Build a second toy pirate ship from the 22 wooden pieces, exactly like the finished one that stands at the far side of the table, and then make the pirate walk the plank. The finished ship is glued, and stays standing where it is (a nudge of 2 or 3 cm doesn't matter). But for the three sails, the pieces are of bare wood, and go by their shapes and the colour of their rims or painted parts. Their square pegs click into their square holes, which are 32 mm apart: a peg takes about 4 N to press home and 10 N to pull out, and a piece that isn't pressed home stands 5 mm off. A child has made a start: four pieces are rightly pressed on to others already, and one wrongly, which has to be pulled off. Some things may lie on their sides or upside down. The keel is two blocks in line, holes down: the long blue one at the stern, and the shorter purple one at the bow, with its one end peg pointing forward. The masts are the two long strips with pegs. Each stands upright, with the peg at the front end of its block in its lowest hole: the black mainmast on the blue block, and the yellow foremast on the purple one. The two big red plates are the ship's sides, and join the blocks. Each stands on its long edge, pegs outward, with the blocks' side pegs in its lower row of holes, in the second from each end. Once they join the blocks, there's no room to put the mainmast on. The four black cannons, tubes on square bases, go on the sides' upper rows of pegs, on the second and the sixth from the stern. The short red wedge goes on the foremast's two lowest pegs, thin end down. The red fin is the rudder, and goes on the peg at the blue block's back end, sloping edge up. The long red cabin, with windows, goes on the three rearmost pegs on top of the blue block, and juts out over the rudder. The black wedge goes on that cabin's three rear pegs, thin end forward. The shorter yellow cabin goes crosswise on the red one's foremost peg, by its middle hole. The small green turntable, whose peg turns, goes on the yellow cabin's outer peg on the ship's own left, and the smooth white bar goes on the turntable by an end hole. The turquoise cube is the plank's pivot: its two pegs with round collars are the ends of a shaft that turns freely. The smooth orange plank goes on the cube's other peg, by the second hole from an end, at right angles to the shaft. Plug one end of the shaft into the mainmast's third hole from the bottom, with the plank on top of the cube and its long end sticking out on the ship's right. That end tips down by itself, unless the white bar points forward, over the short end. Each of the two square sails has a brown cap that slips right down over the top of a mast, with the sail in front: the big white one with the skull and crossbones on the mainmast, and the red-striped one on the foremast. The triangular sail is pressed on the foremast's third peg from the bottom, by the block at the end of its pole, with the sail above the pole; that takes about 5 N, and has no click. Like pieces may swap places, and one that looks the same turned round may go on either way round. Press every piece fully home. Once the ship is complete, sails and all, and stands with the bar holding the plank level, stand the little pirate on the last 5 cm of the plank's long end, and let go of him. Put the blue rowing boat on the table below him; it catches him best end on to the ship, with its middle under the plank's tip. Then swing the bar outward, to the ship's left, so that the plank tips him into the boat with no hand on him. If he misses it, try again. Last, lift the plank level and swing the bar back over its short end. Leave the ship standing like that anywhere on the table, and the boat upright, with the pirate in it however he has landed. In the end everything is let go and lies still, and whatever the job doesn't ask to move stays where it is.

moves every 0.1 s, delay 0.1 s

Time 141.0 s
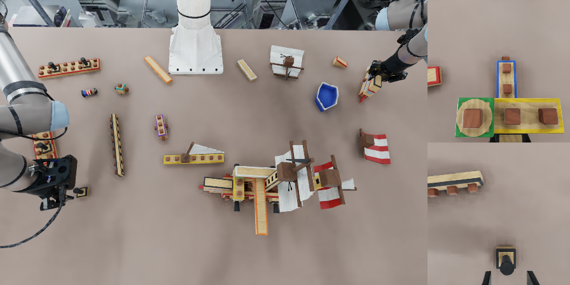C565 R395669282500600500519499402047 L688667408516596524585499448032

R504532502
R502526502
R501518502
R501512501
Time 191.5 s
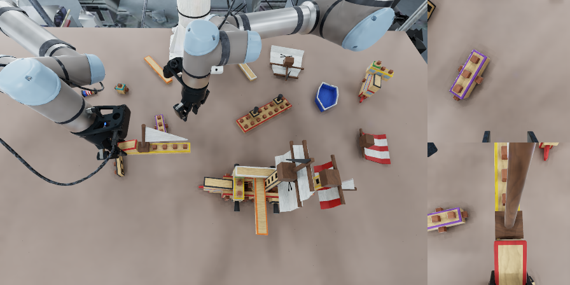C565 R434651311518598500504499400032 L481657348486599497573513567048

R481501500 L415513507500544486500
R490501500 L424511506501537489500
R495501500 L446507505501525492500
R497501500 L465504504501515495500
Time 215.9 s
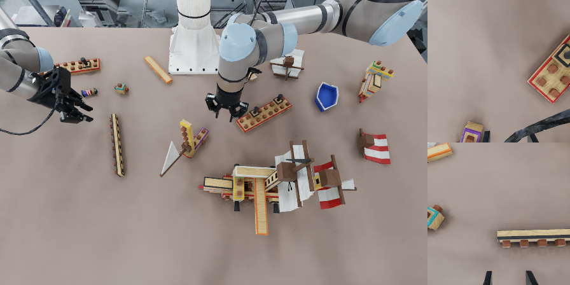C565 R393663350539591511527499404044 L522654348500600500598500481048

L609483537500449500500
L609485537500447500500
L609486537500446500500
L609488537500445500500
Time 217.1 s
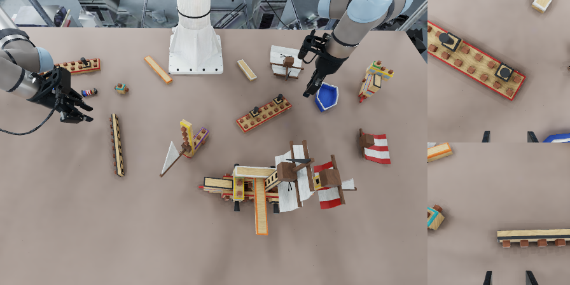C565 R393663350539591511527499404044 L600647374500600500536500593048

L609496538500443500500
L609497539500444500500
L610499539500445500500
L611500539500446500500
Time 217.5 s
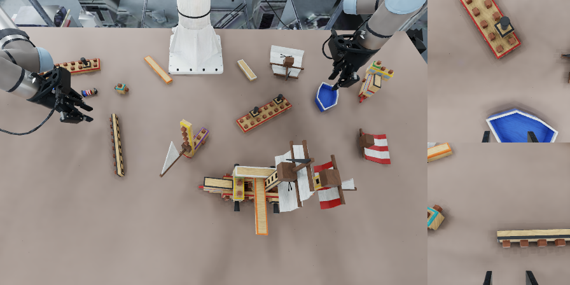C565 R393663350539591511527499404044 L626646383500600500489500599048

L611501539500447500500
L611503539500449500500
L611505540500451500500
L610509540500453500500
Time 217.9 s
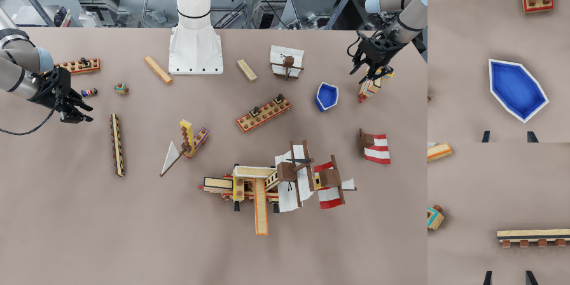C565 R393663350539591511527499404044 L653647392500600500448500585048

L609513540500455500500
L593519535500462500500
L578525530500468500500
L553521521500478500500
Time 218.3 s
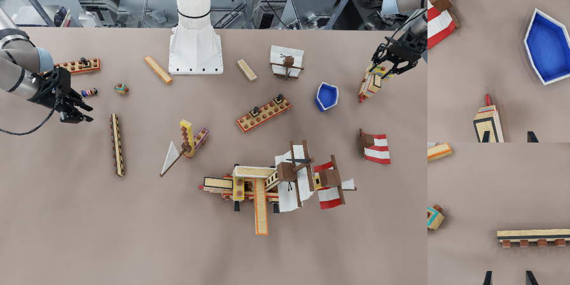C565 R393663350539591511527499404044 L677650400500600500421500562048

L534516514500486500500
L519509508500492500500
L510505505500496500500
L505502503
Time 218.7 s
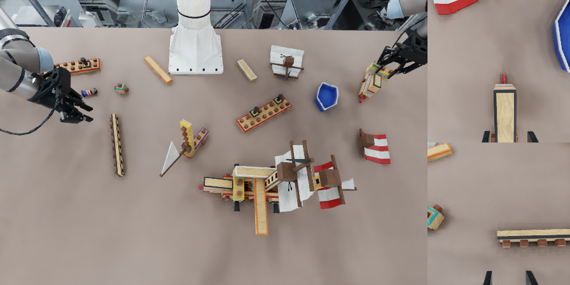C565 R393663350539591511527499404044 L685654403500600500415500553048

L503501501
L502500501
hold
hold
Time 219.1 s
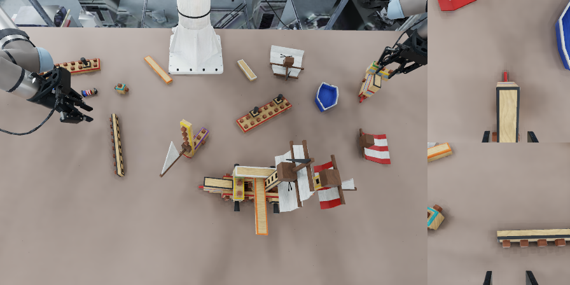C565 R393663350539591511527499404044 L685654404500600500414500552048

hold
hold
R510509502500500500478 L497513496
R520519505500499500478 L494526491
R525526507500499500478 L492536489
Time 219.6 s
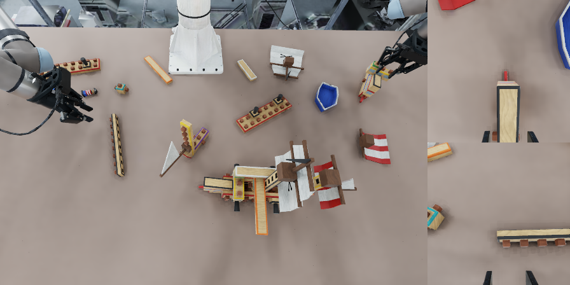C565 R394664350539591511527500404044 L685655404500600500414500552048

R528531508 L491541487
R524531507500499500491 L493540490
R521531506 L495538493
R516526505 L497531496
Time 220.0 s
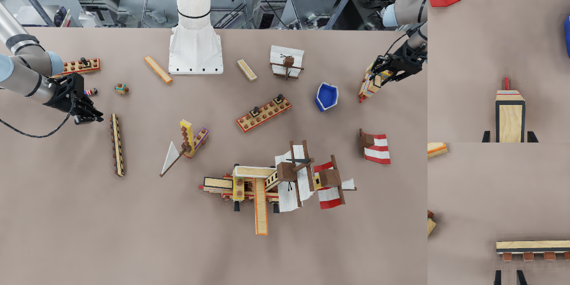C565 R400671352539591511528500404022 L684664401500600500414500552048

R512522504 L498525497
R508515503 L498517498
R505509502 L498511498
R503505501 L498506499
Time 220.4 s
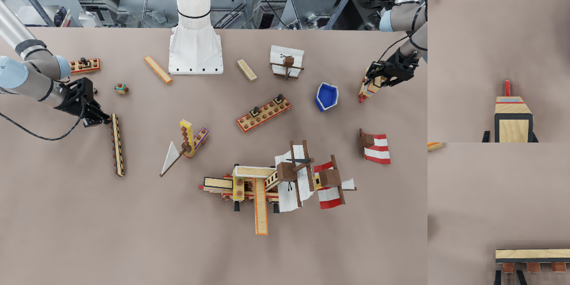C565 R403676353539591511528500404022 L684670401500600500414500552048

R502502501 L498503499
L499502499
L499501499
hold
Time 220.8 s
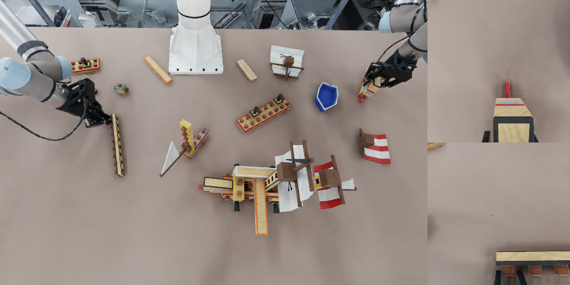C565 R403677353539591511528500404022 L683671401500600500414500552048

hold
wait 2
R500499499500500500478 L500499500500500500460
R500499499500500500478 L500499500500500500460
R500500499500500500478 L500499500500500500460
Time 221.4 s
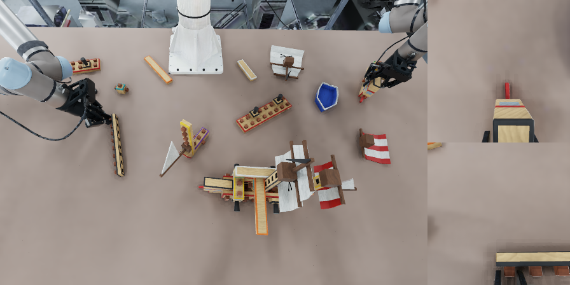C565 R403677353539591511528500404022 L683671400500600500415500552048

R500500499
R500500500500500500486 L500500500500500500462
R500500500500500500486 L500500500500500500468
R500500500500500500486 L501500500500500500468
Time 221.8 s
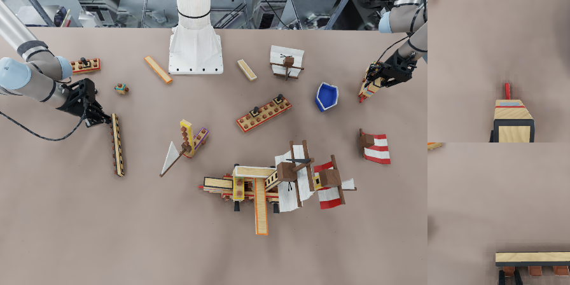C565 R403677353539591511528500404013 L683671400500600500415500552032

L501500500500500500468
L501500500
L500500501
L500501501
hold
R500487500 L500487501
R500473500 L500473500
R507456499496497498490 L489458499500493502490
R514443498492494497490 L478448498500486504490
R534435495483488495490 L452449496501474508490
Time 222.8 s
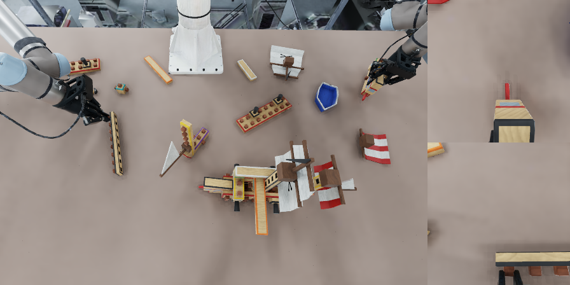C565 R404672353540591511529499404013 L683666400500600500414500551032

R552430493476482493490 L431454494501464511490
R568429490469478492490 L415463493503456513490
R579430490465474492490 L406470492504451515490
R586432489460472493490 L403477492506449516490
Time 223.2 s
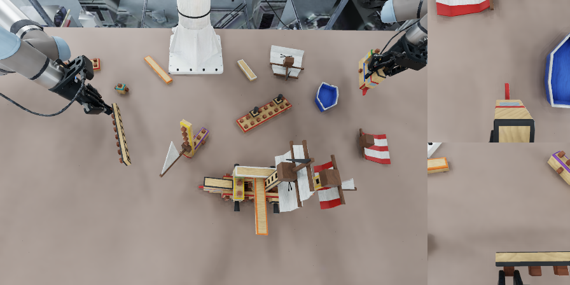C565 R417654351544590498543477413013 L666654399490600500403491521032

R591434489458471494490 L402482492507448517490
R594436489455471496490 L403486491509448517490
R595438489454472497490 L405488491511448517490
R597440491454473499490 L407490491513448517490
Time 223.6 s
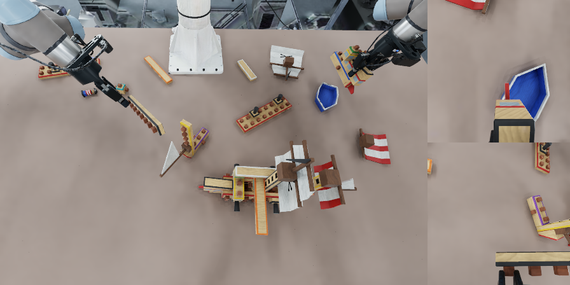C565 R437640348551584481558450435013 L646650397479598499404479482032

R598442492454474501490 L408492491515448518490
R601446495455477503490 L409493491517449518490
R602450497456479504490 L410494490518449518490
R595465505462483504490 L410494490520450518490
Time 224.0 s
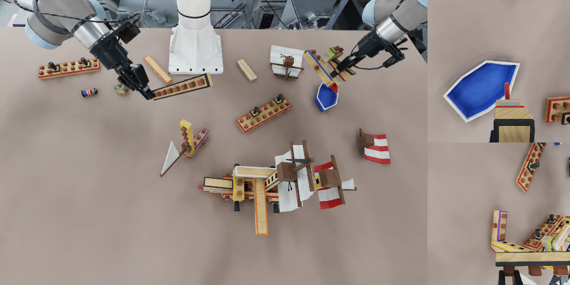C565 R463625345558571460569431477013 L621649395464593497429471436032

R586478512468486504490 L410495490522451518490
R567497518478491503490 L410496490523452518490
R551510522486494502490 L409496490525453518490
R533512519493497501490 L408498490527454518490
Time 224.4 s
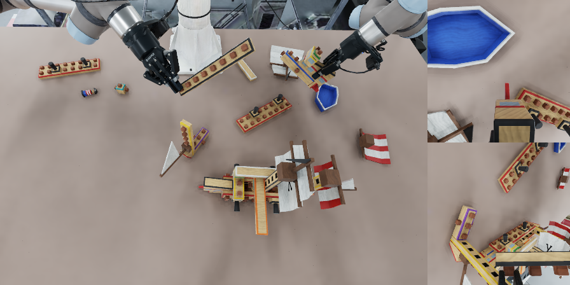C565 R483620348561562450572431502013 L600648392452588496466478409032

R520510514497498501490 L407498489528455519490
R510507508 L404499488530456519490
R505504504 L402499488531456519490
R502503502 L398500487533458519490
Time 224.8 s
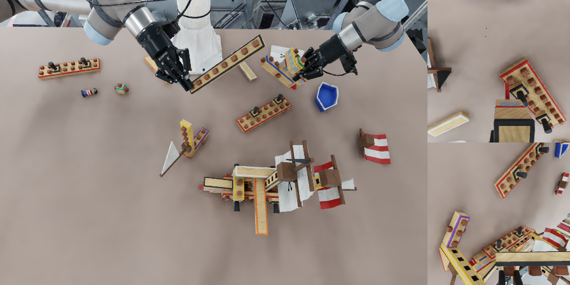C565 R487622351561561449573431505013 L581648390442581496500495400032

R501502501 L394501487534459519490
L390502486531464517490
L388502485528469515490
L387503485520479511490
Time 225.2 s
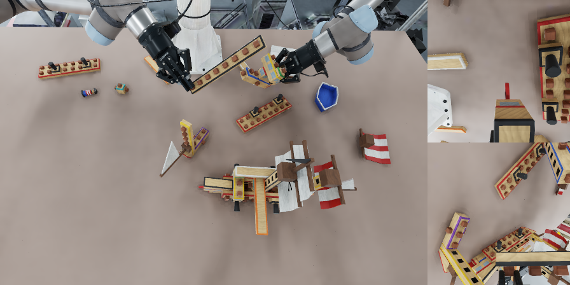C565 R488623351561561449573432506013 L553648386431572495535527410032

L388505484513487507490
L401505486507493504490
L414504487503497502490
L439503491
